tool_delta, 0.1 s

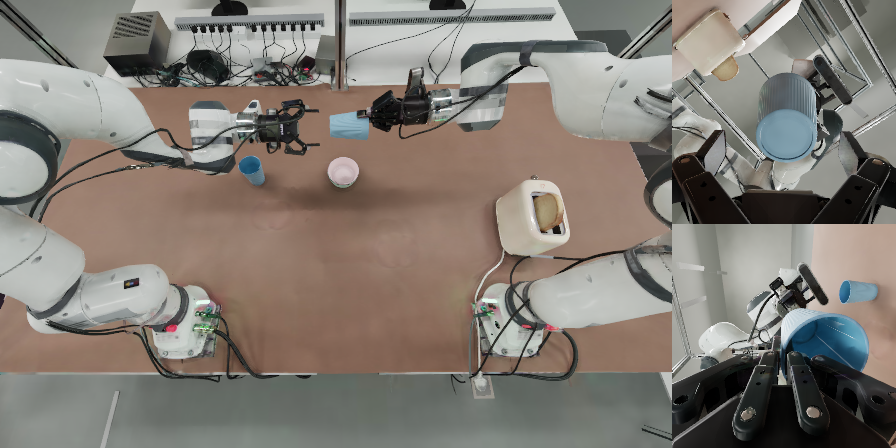R 64 570 527, -99 11 -3, 11 99 1, 3. L -54 614 529, 100 2 1, 0 -61 79, 84. Camera 932, -1 94 35, 100 1 0

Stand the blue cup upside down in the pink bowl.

R507514506497502501497 L507499506499499501501
